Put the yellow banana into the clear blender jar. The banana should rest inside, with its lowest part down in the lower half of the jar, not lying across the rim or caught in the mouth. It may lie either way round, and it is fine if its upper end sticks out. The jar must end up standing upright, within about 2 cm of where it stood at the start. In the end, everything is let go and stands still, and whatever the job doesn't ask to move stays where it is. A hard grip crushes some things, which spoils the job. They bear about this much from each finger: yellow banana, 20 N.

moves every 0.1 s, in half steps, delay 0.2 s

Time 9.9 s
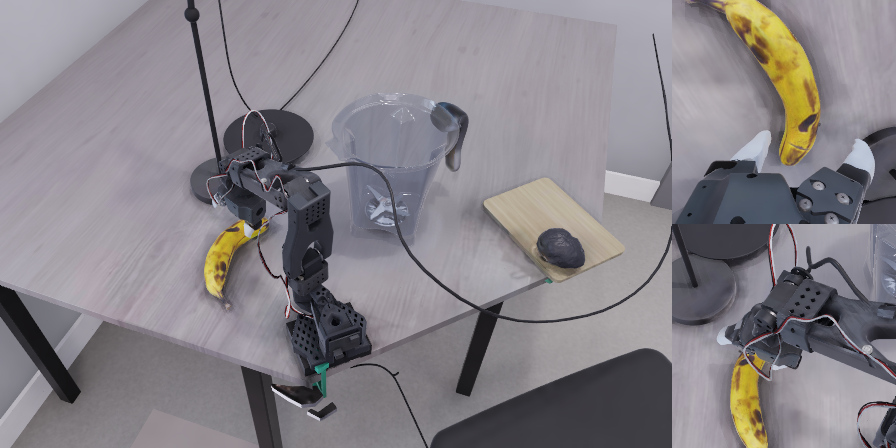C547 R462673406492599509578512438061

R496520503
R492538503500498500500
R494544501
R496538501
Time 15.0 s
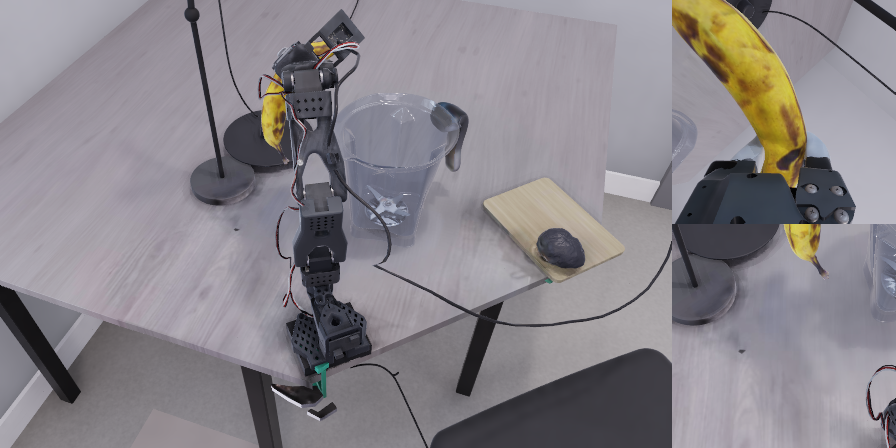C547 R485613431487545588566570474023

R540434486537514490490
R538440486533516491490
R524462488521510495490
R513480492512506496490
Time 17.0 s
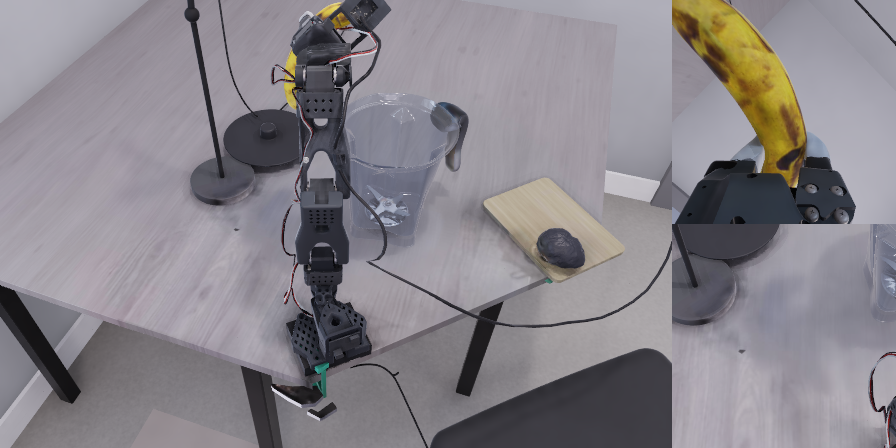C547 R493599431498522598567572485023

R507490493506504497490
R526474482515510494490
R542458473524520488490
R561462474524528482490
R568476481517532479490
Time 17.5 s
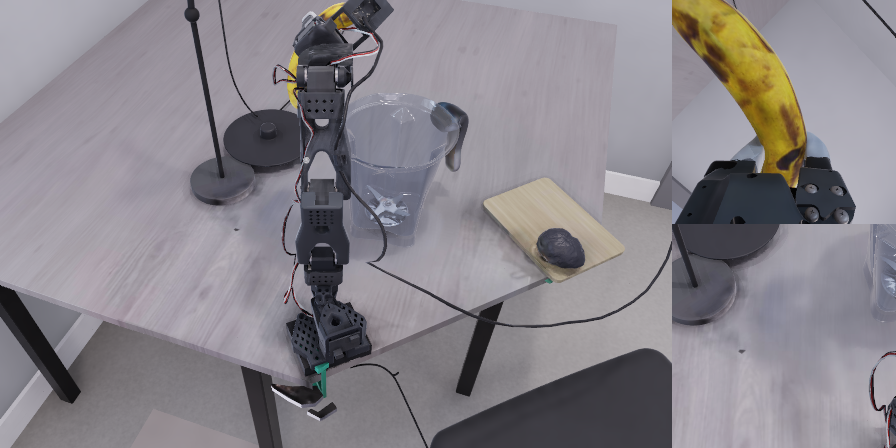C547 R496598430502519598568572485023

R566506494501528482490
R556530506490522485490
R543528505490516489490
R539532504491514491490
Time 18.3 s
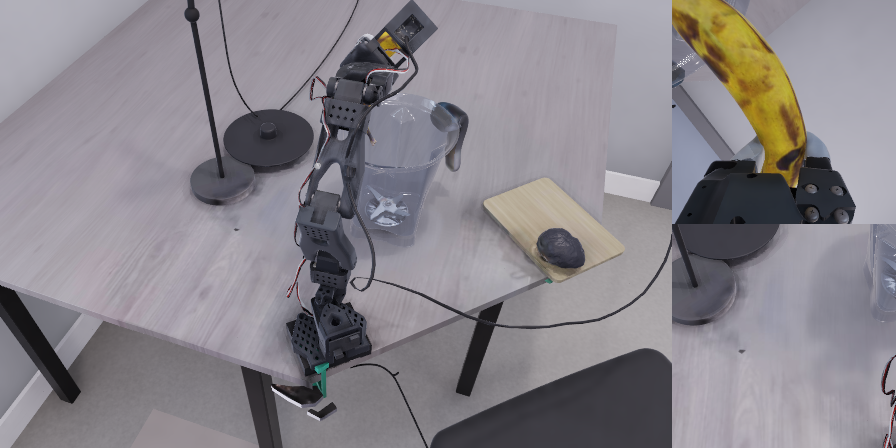C547 R515610432529527592571558460023

R528546498489508494490
R524548496489506496490
R522550497491506495490
R520552497491506495490
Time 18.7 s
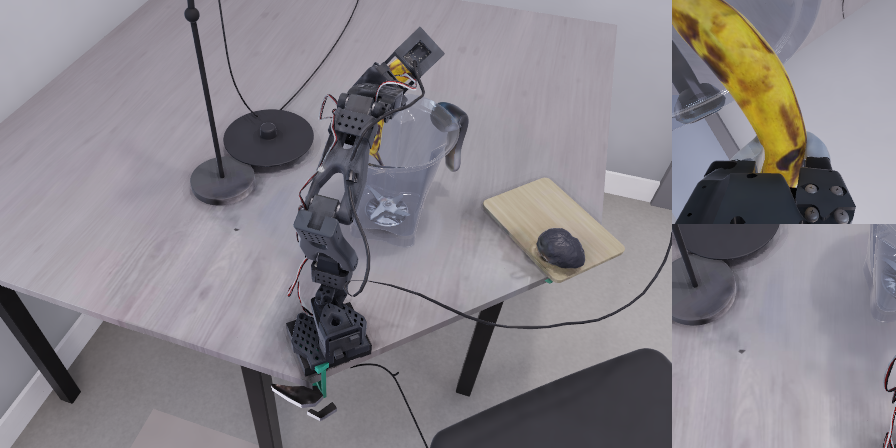C547 R520623434532538586570552451023

R516524496497504496490
R513516494499504496490
R513520494499504494490
R513524494495504495490
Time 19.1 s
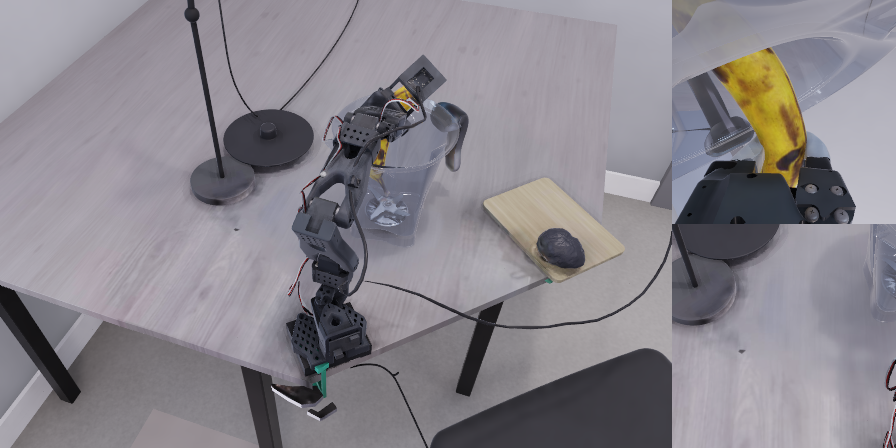C547 R522634433533546582569548445023

R513514494
R512500496503504493490
R510500496501502496490
R512498496503502495490
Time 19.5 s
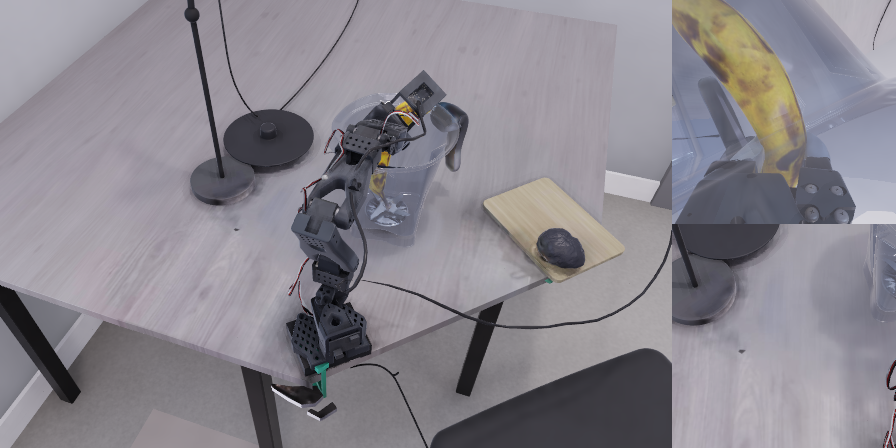C547 R523641433534550580568545443023

R512502496501502496490
R512502496501502494490
R510502496503502493490
R512502496501504496490
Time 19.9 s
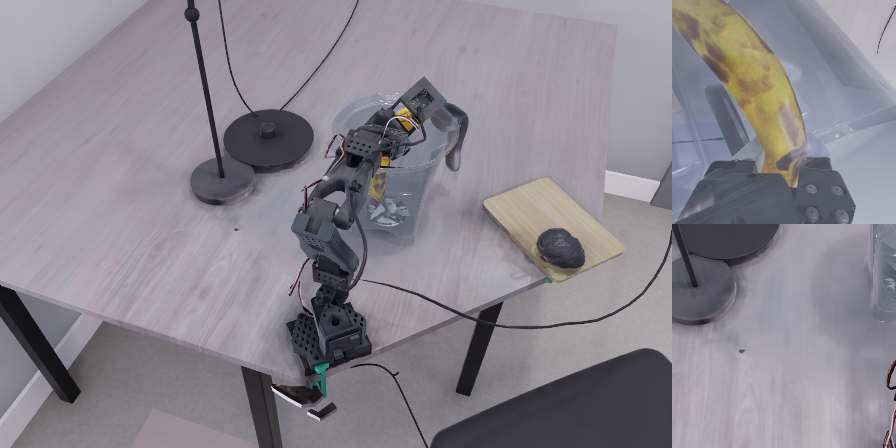C547 R523643432534552579568544442023

R512498496
R510494496503502495490
R508492499503502495490
R508490499503502495490
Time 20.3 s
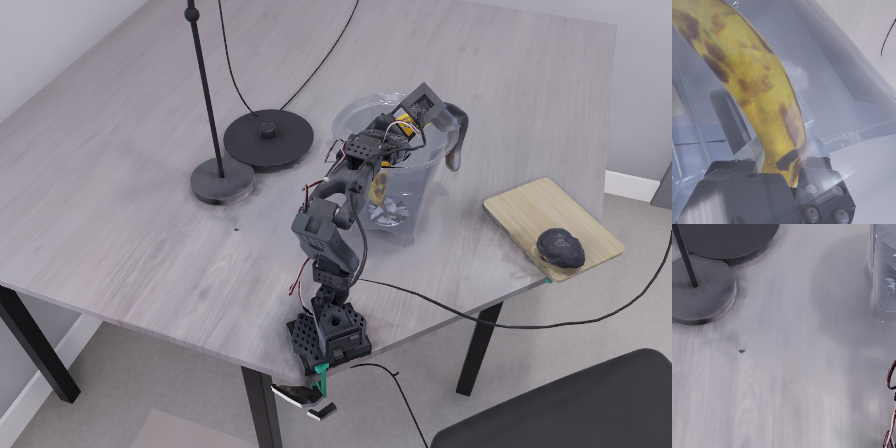C547 R523645432534552578568543441023

R508488499503502495490
R508488499503502495490
R508488499503502495490
R508488499503502495490
R508488499503502495490
R508488499503502495490
R508488499503502495490
R508488499503502495490
R508488499503502495490
R508488499503502495490
R508488497503502495514
R506490497504502497505
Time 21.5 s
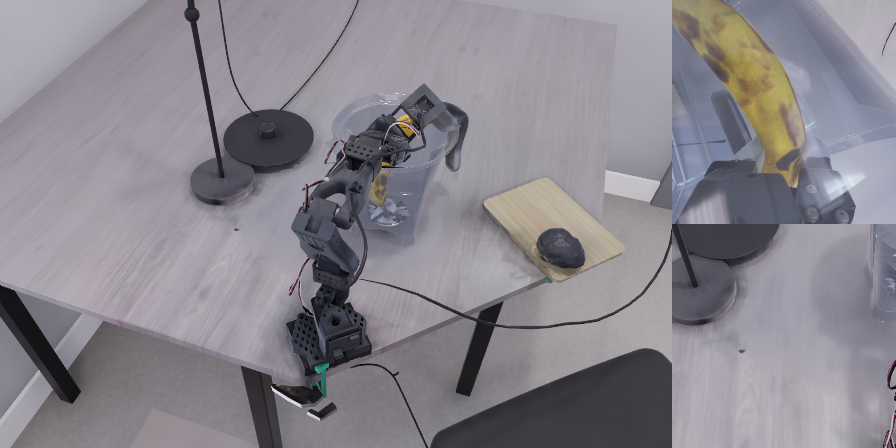C547 R524646432535553578568543441023

R502490500504500497511
R500490500504500497506
R500490500504500497521
R500496500502500500517
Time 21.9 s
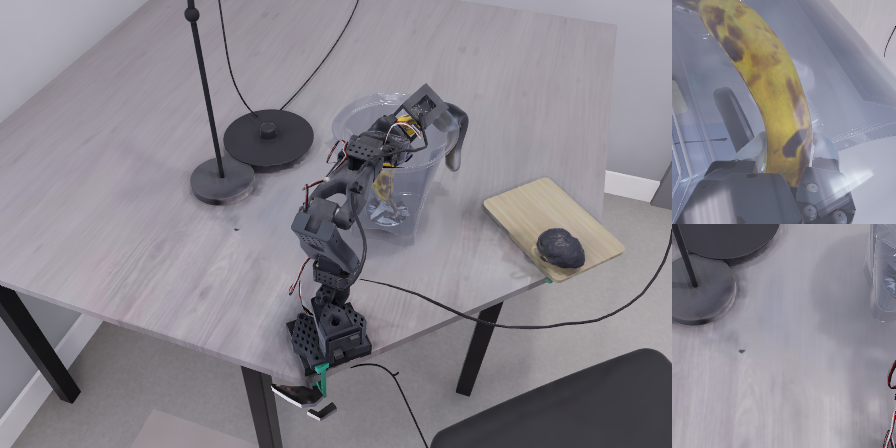C547 R524645432536552578568543440034

R496480490500500500511
R491456483504500497500
R483430468508500497500
R477418455510498496500
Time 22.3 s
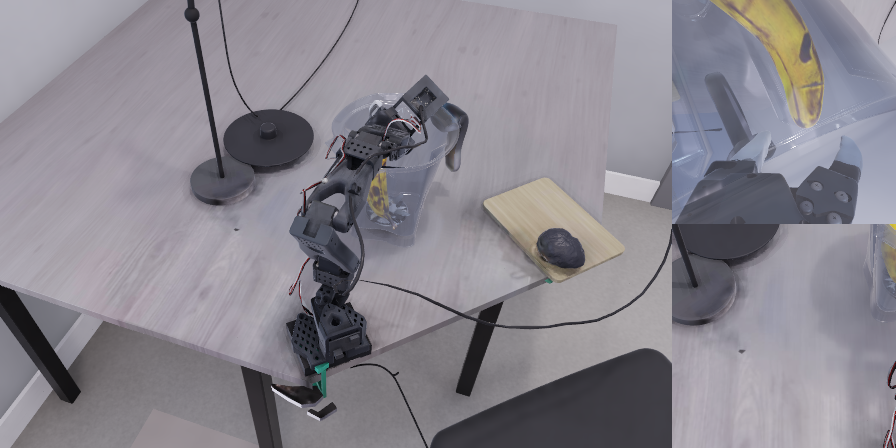C547 R524639431537547580569544443052

R473416441511498494500
R468428436509498495500
R480462461
R494492489
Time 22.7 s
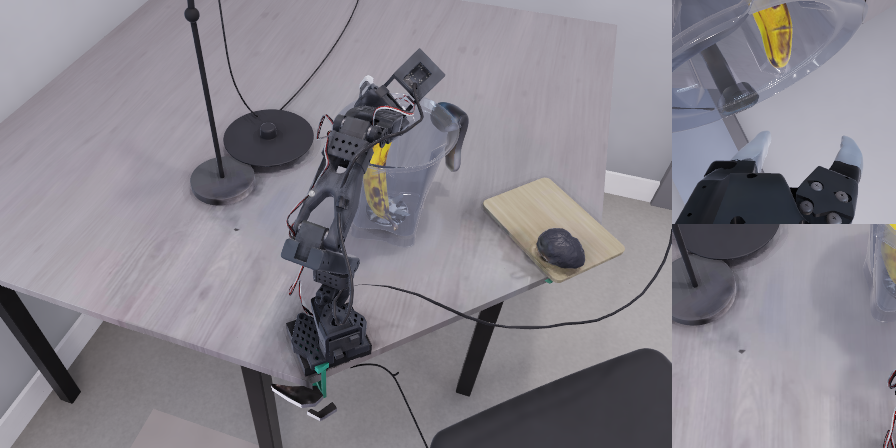C547 R520622422538539584571546447052

R498508500
R500510500494500503500
R500510500
R498510500
R498510500
R500510502494500503500
R500510502494500503500
R500510500
R500510500494500503500
R498510500
R498510502
R500510502
R500510500494500503500
R500510500
R500510500
R498510502
R500510502494500503500
R500510500
R498508500
R500510500
R500510502
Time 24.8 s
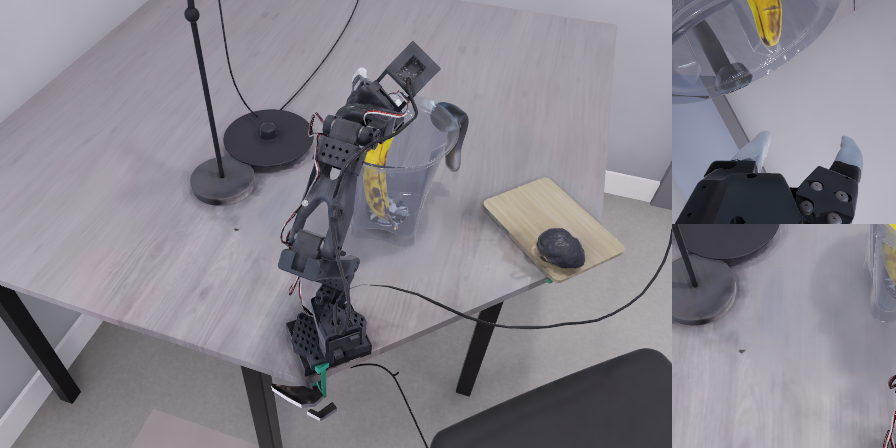C547 R518618418538534586572547449052

done
